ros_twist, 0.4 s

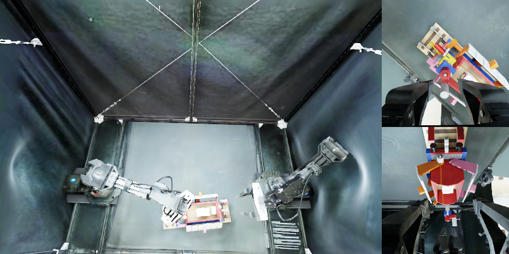R -106 -231 219, -8 55 -83, -99 -12 1, 61. L -142 39 237, -1 -2 -100, 75 -66 1, 37. Camera -229 15 1235, 45 -1 -89, 2 -100 2

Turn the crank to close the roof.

right_twist: {linear: {x: 0.000, y: 0.000, z: 0.000}, angular: {x: 0.00, y: 0.00, z: 0.00}}
right_gripper: {position: 0.062}
left_twist: {linear: {x: 0.000, y: 0.002, z: -0.032}, angular: {x: -0.04, y: 0.02, z: 0.00}}
left_gripper: {position: 0.037}
